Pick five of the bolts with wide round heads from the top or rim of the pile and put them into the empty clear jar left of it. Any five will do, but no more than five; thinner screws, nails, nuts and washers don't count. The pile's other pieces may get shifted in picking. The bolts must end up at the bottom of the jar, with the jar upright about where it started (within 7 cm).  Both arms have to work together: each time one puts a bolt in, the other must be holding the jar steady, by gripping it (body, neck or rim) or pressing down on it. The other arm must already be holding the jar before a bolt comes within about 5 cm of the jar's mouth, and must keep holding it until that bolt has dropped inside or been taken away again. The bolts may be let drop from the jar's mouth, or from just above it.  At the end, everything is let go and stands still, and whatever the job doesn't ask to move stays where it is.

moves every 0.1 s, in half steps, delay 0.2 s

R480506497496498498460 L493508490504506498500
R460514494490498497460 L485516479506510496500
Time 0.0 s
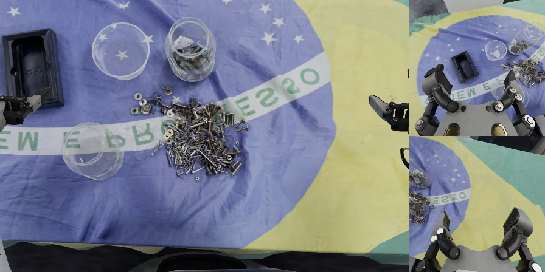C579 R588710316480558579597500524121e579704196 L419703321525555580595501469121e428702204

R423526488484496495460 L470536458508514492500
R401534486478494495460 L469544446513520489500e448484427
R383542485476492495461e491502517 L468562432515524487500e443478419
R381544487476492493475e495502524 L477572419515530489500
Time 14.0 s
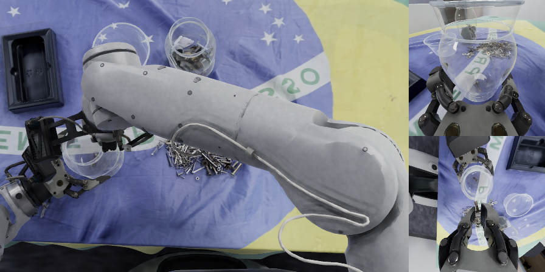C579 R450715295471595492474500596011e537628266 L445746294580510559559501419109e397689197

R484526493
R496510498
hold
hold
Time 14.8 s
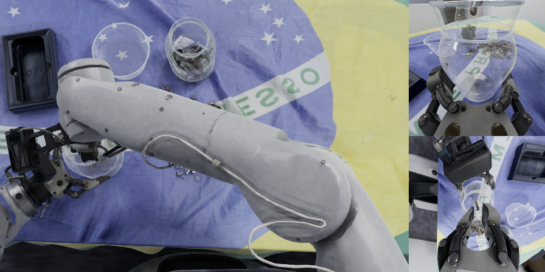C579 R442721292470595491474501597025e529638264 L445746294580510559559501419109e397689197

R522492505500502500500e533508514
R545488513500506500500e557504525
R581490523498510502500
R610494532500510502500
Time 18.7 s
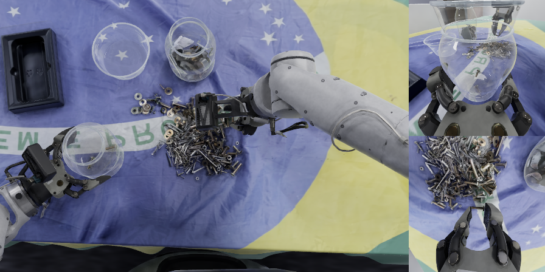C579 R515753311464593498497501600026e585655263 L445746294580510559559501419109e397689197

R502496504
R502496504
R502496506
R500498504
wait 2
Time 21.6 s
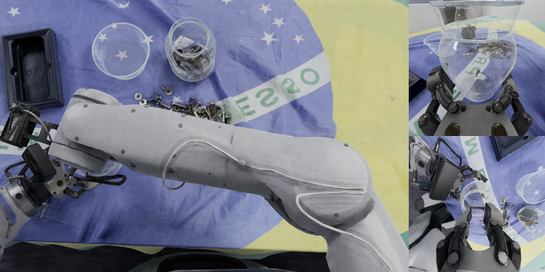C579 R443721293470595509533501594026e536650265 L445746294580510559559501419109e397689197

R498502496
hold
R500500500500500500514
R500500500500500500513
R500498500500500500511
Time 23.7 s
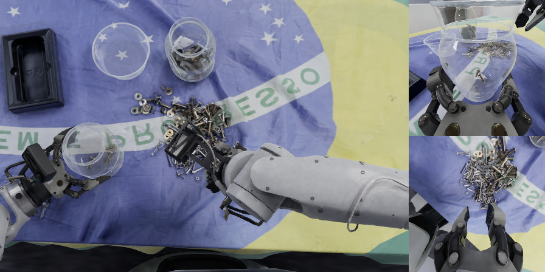C579 R507743284470593522561501579038e598663253 L445746294580510559559501419109e397689197

R548558491
R520528499
R512510499
R504500502
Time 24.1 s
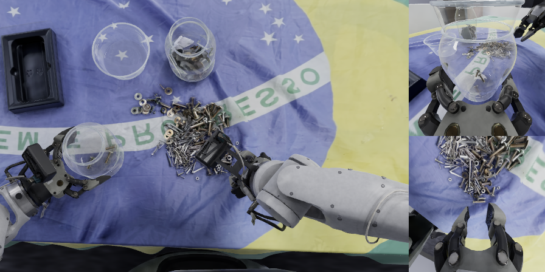C579 R518755282471593522563501577038e605666246 L445746294580510559559501419109e397689197

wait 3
R498516504
R492530508
R490532507
R490526503
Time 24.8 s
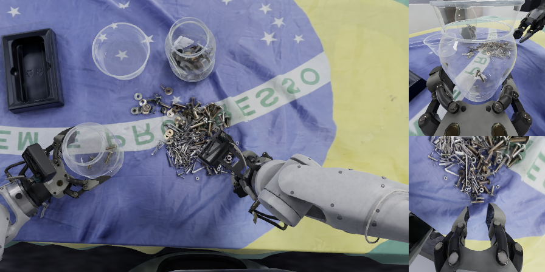C579 R518758283471593522564501577038e604667245 L445746294580510559559501419109e397689197

R494516500
R498508498
R498504500500498500462
R498502500500498500462
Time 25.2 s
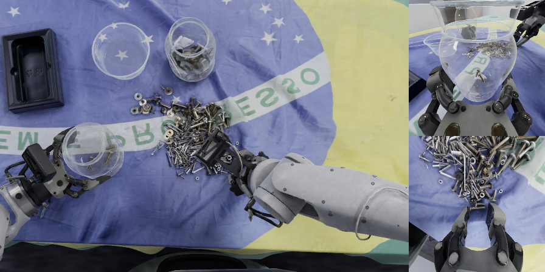C579 R517762284471593522564501577038e602669246 L445746294580510559559501419109e397689197

R498502498500500500469
R500502498500500500469
R500490498500500500469
R500478498
R500452502
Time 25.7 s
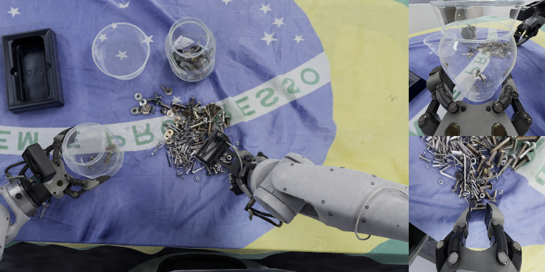C579 R517762284471593522563501577031e602669246 L445746294580510559559501419109e397689197

R502434506
R501452510
R502482508
R502496504e502506494
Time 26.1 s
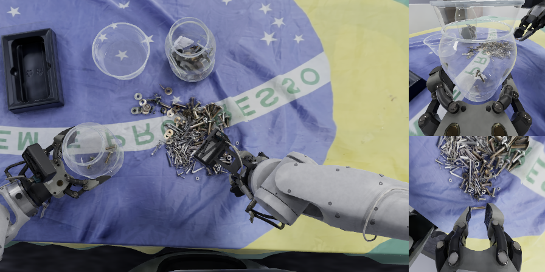C579 R516754283471593522563502578031e604666246 L445746294580510559559501419109e397689197

R502496502
hold
hold
hold
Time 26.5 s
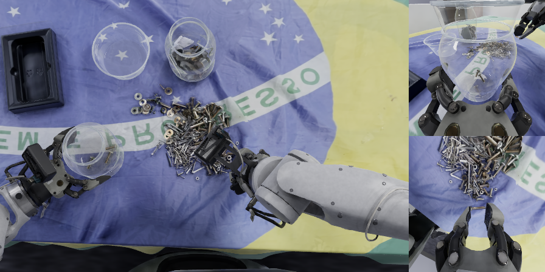C579 R517752284471593522563501577031e604666246 L445746294580510559559501419109e397689197

hold
R492476502500494500490
R482454503500488498490
R453420511502480500490
R427402514502472500490
R401396520502468500490
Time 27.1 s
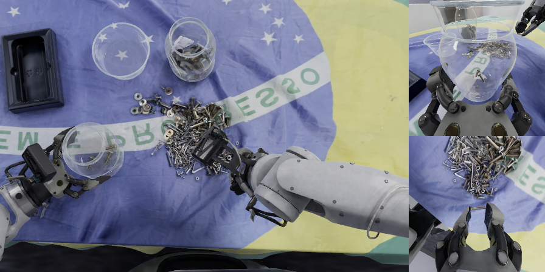C579 R515747283471594519559502581031e603664248 L445746294580510559559501419109e397689197

R389402520502468500490e419484559
R379414521502468500490e405488557
R373422517502468500490
R369434517502468500490
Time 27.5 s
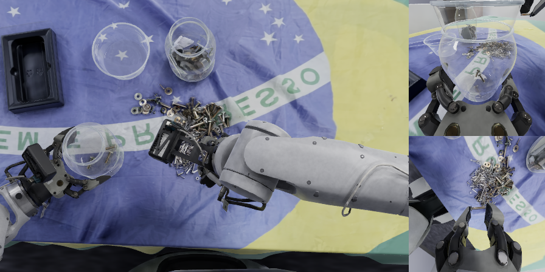C579 R497728286469594512540502592031e591659258 L445746294580510559559501419109e397689197

R365440518502468500490
R361456516500468500490
R357466514500468500490
R365496514500474498490
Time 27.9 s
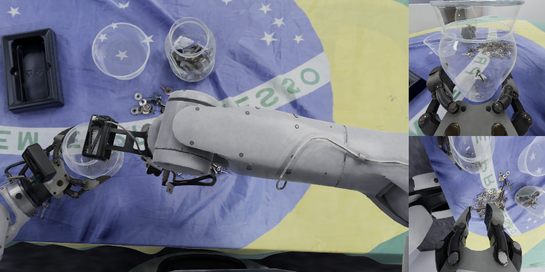C579 R472717289468595504517502598031e568655267 L445746294580510559559501419109e397689197

R372520511502480498490
R412538505502490500490
R448544497
R482530497
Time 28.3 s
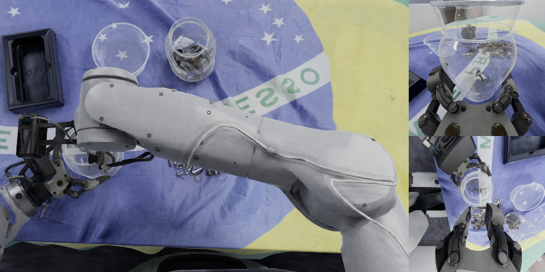C579 R447717293468595499500501600031e542652266 L445746294580510559559501419109e397689197

R494512496
R496502498
hold
hold
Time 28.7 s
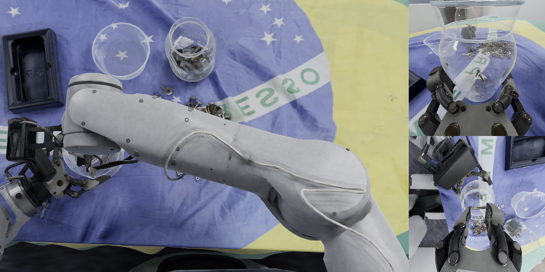C579 R443722292468595499500501600031e536653264 L445746294580510559559501419109e397689197

hold
R500500498500498500514
R500500498500498500510
R500498500500500500508
hold
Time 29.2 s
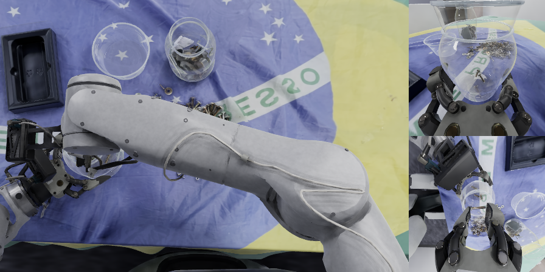C579 R443722292468595499499501600036e536653264 L445746294580510559559501419109e397689197

R522490501498494500495
R542484502498488500495
R585488513500480500500
R615494514500474502500
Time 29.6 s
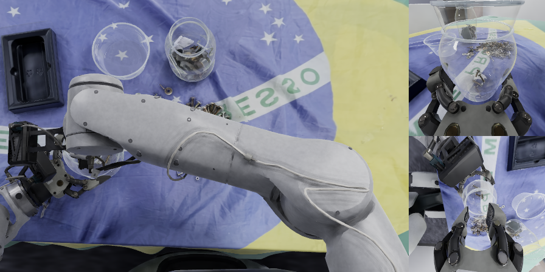C579 R445721291468595497496502600037e539653265 L445746294580510559559501419109e397689197

R633512518500472502500
R635524516500470502500
R637540514500470502500
R633550514498470502500
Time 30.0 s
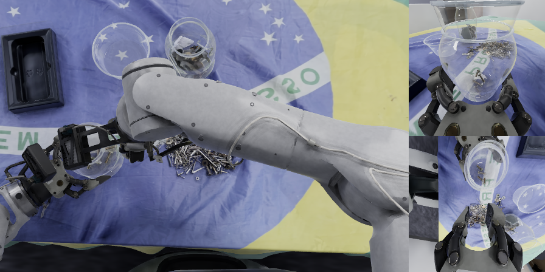C579 R466721292468594490474502597036e558654268 L445746294580510559559501419108e397689197

R629562511498470500500
R625566509498472500500
R618574505496472500500
R621578509498470500500
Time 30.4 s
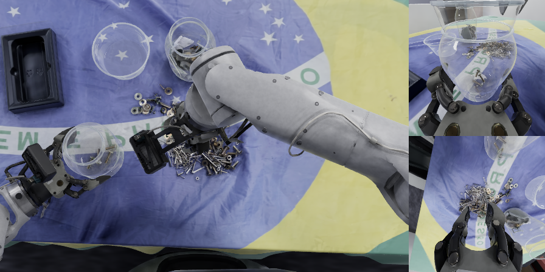C579 R493733294469593481449501586036e577654266 L445746294580510559559501419108e397689197

R623584515502474498500e516454505
R627594513500482496500e520492495
R595582509500494494500
R550558505
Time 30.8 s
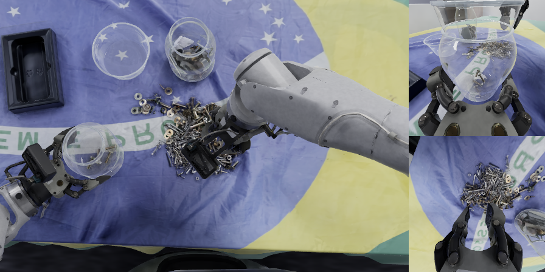C579 R510746295471593476437500577036e581649266 L445746294580510559559501419108e397689197

R514526499
R506510500e492494504
Re492488504
R502498504
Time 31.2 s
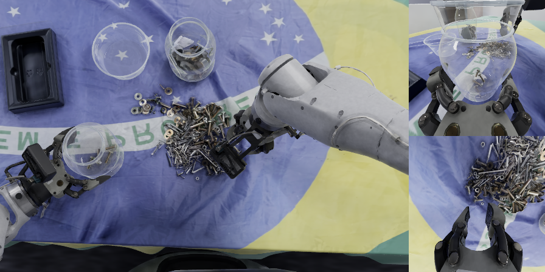C579 R519756295473593475436502577036e582651265 L445746294580510559559501419108e397689197

R500496504
R498496504
hold
hold
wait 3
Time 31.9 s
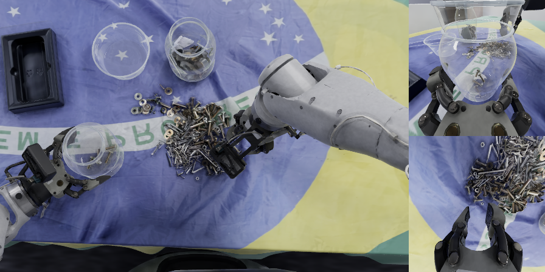C579 R519756296473593476436501577036e581650266 L445746294580510559559501419108e397689197

hold
R496516496
R492530492
R491534486
R493528488e472496508
R496518492e473484512
R504508500
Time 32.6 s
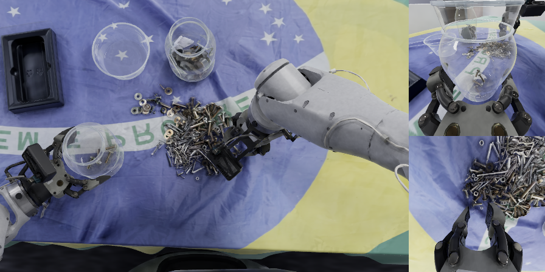C579 R518760295473593476436501577036e579652266 L445746294580510559559501419108e397689197

R502502500500498500464
R500502498500498500464
R502502498500500500478e484484507
R502502498500500500479e480480509
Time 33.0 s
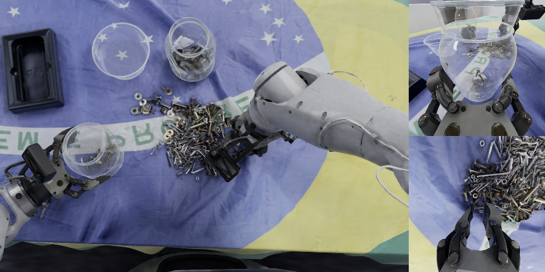C579 R517762295473593476436501577021e576649267 L445746294580510559559501419108e397689197

R504490498500498498479
R502478498500500500479
R500452502
R500434504
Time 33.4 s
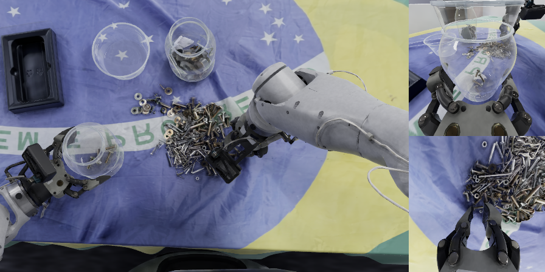C579 R517761294474593476435502576021e575647268 L445746294580510559559501419108e397689197

R498454506e498452504
R500482506e488472505
R504500500
hold
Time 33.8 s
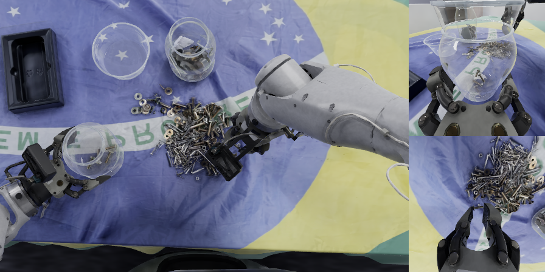C579 R517752294473593476436501576021e577640268 L445746294580510559559501419108e397689197

hold
hold
hold
hold
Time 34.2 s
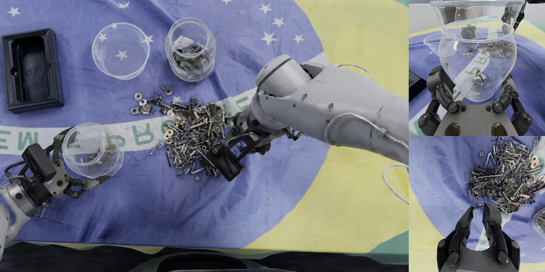C579 R518752294473593476436501577021e576639269 L445746294580510559559501419108e397689197

hold
R490476501500504500490
R482452501500506498490
R456422502500510498490
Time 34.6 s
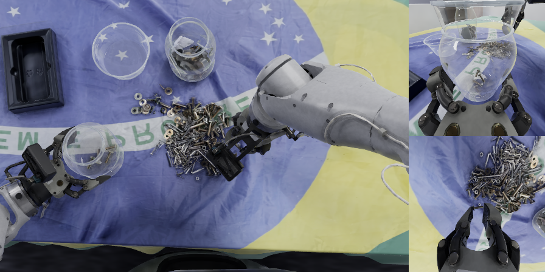C579 R517751294473593476437501578021e576636269 L445746294580510559559501419108e397689197

R434404502502516498490
R406400499504516500490e456426502
R396408500504516500490e440432501
R388420498504514496490
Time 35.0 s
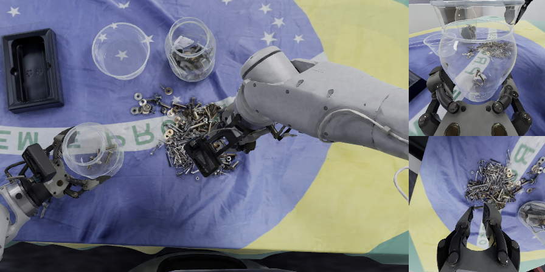C579 R507736294471593478445503584021e573628269 L445746294580510559559501419108e397689197

R382428497504514496490
R374438497504514498490
R372446497504516498490e420498495
R366462496504516498490e418522495
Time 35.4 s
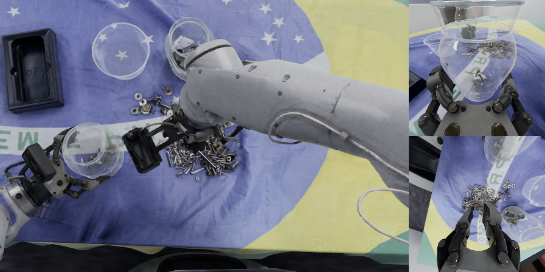C579 R484721293471594483457503590021e559618268 L445746294580510559559501419108e397689197

R357474490500516500490
R365504488500512500490
R373526489502510500490e401584480
R415544489e435588484
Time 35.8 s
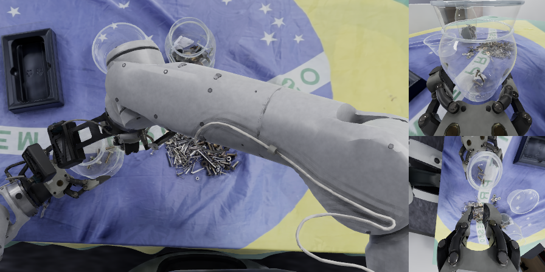C579 R458714293471595489469502595021e541622267 L445746294580510559559501419108e397689197

R445548485496502504490
R480530493
R492512494
hold
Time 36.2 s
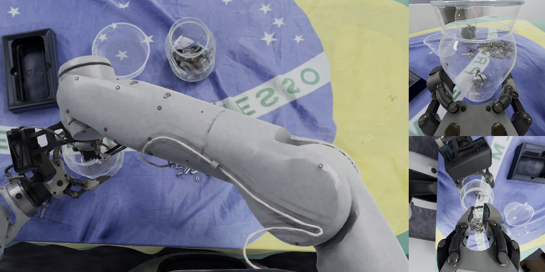C579 R443721292470595491472501596021e528634264 L445746294580510559559501419108e397689197

hold
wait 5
R500500500500500500514
R500498500500500500510
R500498500500500500507
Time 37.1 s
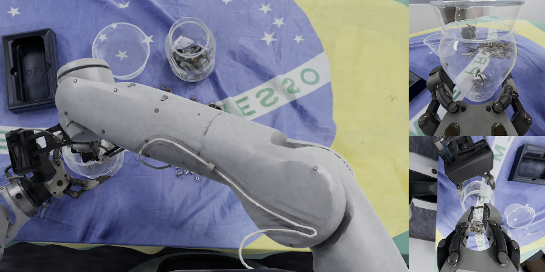C579 R442722292470595490472501596022e528636263 L445746294580510559559501419108e397689197

R500496500e508514504
R512490501e523510511
R518484499
R542474504 Le488492507
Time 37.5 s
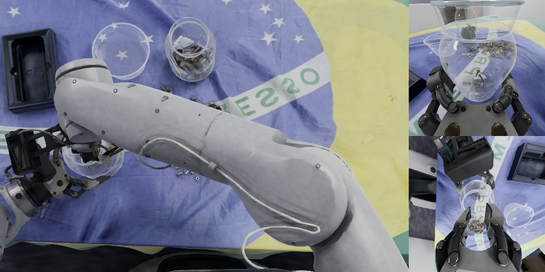C579 R443721292470595490471501596030e530635264 L445746294580510559559501419108e397689198

R558464507 Le486490507
R579464512e592480527 L502500500500502502514
R591466511e604486524 L502498500500500500513
R595474509 L498498500500500500510
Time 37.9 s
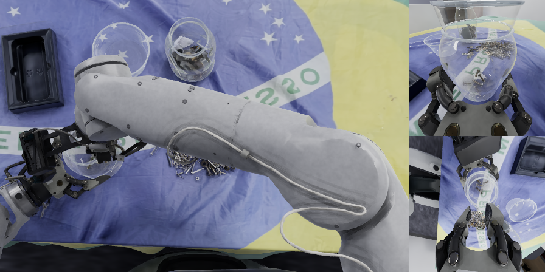C579 R454716292471595490471501596030e542632268 L445746294580510559559501419109e396688198

R597480509 L496500498
R587486511 L479498483
R577490510 L462492470
R556494507e556506497 L437488453
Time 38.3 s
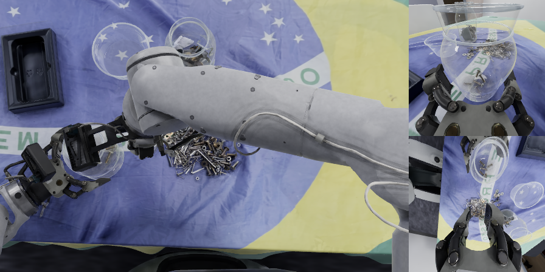C579 R472712292470595490471501596030e559629270 L444746293580510559559501419119e394686197

R540496506e542512498 L423482444
R518498499 L433488452
R506498500 L454492465
L479494483e480478499
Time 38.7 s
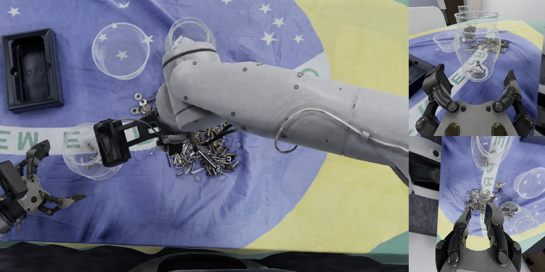C579 R480712293470595490472501596030e568629270 L433743285580510559559501419119e389682193

L492498494e486486505
hold
hold
hold
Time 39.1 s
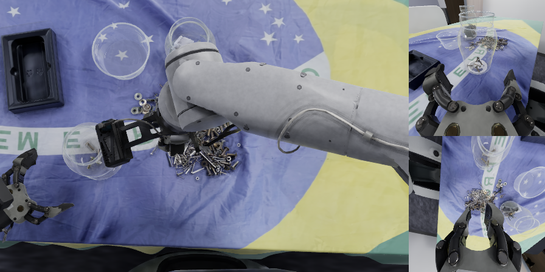C579 R480712293470595490472501596030e569629270 L428742281580510559559501419119e386678192

hold
hold
hold
hold
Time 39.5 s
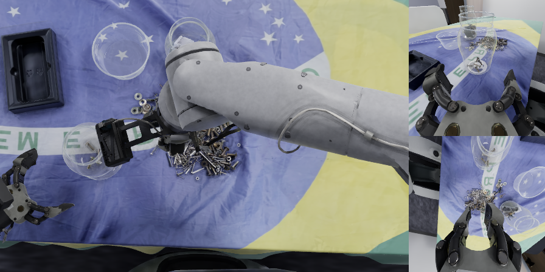C579 R480711293470595490472501596030e569629270 L428742281580510559559501419119e386678192

hold
hold
hold
hold
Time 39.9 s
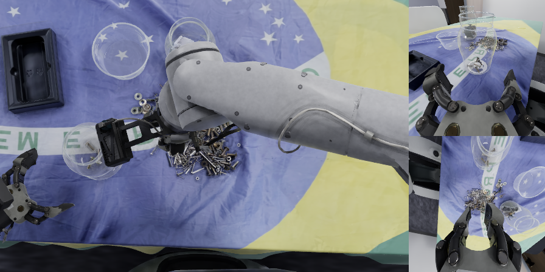C579 R480711293470595490472501596030e569629270 L428742281580510559559501419119e385678192

hold
hold
hold
hold
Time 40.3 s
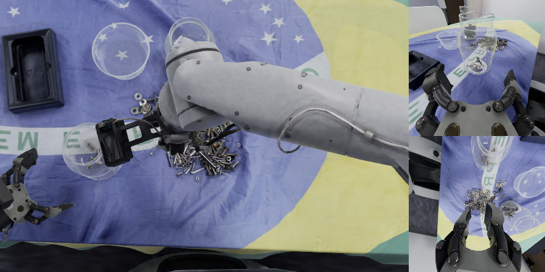C579 R480711293470595490472501596030e569629270 L428742281580510559559501419119e385678192

hold
hold
